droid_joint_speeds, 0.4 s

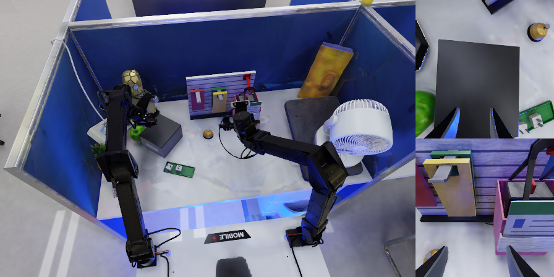R joints 31 105 69 10 26 13, 485 -98 173, 91 3 -42, 3 -100 0, 57. L joints 4 132 135 -76 26 35, 506 263 159, 26 -43 -87, -60 -78 21, 31. Camera -131 96 939, 56 -7 -83, -12 -99 0

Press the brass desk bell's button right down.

[0.28, 0.74, 0.71, -0.36, 0.18, 0.34, 1.00, 0.00, 0.00, 0.00, 0.00, 0.00, 0.00, 0.66]
